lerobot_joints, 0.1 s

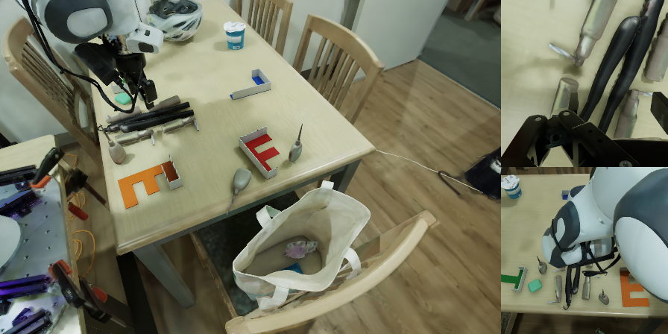R joints 24 15 8 -143 16 160 2, 396 268 116, -4 14 -99, -29 95 14, 72. Camera 353 -426 584, 31 54 -78, 87 -50 0
{"j1.pos": 24.2, "j2.pos": 15.2, "j3.pos": 8.5, "j4.pos": -143.0, "j5.pos": 15.8, "j6.pos": 159.7, "j7.pos": 1.8, "grip.pos": 82}

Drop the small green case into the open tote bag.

{"j1.pos": 32.2, "j2.pos": 20.6, "j3.pos": 9.4, "j4.pos": -134.3, "j5.pos": 10.8, "j6.pos": 157.0, "j7.pos": 9.4, "grip.pos": 83}
